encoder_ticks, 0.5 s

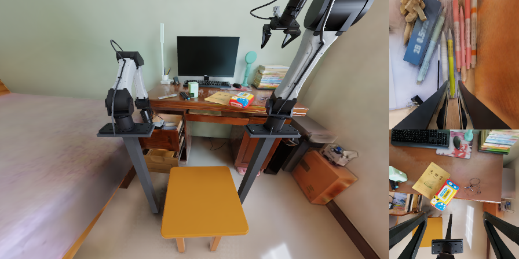R joints -13 77 99 -83 -5 -11, 279 -357 329, 51 -2 -86, 0 -100 2, 98. L joints 7 150 60 -11 10 108, 262 313 -219, -17 -20 -97, -97 18 13, 18. Camera -428 34 307, 83 -2 -56, -1 -100 2
1905,2922,3180,1106,1988,1920,98,2125,3757,2727,1927,2164,3272,18

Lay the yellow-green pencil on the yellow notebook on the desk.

1905,2922,3180,1106,1988,1920,98,2127,3800,2742,1954,2165,3269,17
